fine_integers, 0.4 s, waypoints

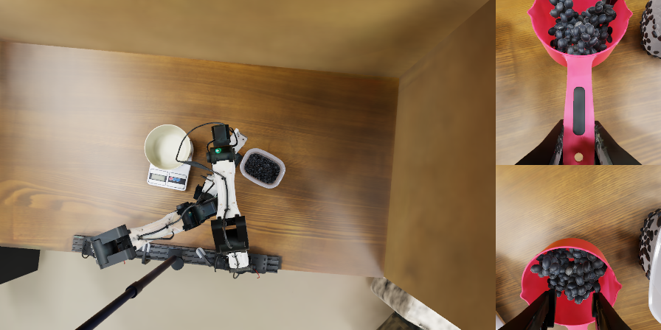R 386 -161 73, 9 0 -100, -45 -89 -4, 26. L 286 -124 39, 64 -17 -75, -28 -96 -2, 20. Camera 271 -250 1342, 7 1 -100, 10 -99 0
38644,-16140,7330,-30357,7268,-1342,2592,28560,-12422,3896,28317,-4094,10754,2001

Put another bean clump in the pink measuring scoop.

37476,-19572,11800,-29923,6207,-3545,2702,28578,-12423,3914,28309,-4081,10763,0
